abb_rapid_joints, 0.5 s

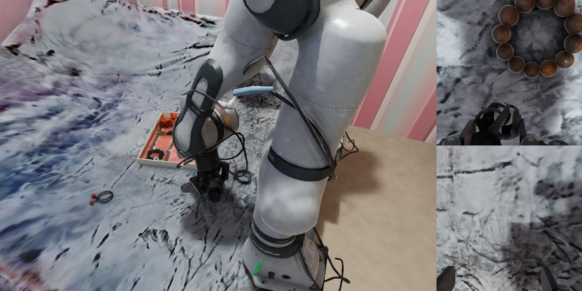R joints -6 -20 -16 -153 -7 133 -22, 370 -448 214, 0 0 -100, 11 -99 0, 89. L joints 13 -7 -46 -168 -9 145 7, 218 185 61, -25 15 -96, -51 -86 0, 47. Camera -21 701 767, 30 -69 -66, -91 -40 0
T_ROB_R: MoveAbsJ [-5.9,-19.9,-15.6,-152.6,-7.4,133.1,-22.3], vmax, fine, tool0;
T_ROB_R: g_MoveTo 89.1;
T_ROB_L: MoveAbsJ [13.4,-7.1,-45.8,-167.7,-9.2,144.9,7.1], vmax, fine, tool0;
T_ROB_L: g_MoveTo 47.5;

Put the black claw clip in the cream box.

T_ROB_R: g_MoveTo 89.2;
T_ROB_L: MoveAbsJ [13.1,-7.8,-45.7,-166.6,-10.4,143.8,6.8], vmax, fine, tool0;
T_ROB_L: g_MoveTo 8.0;
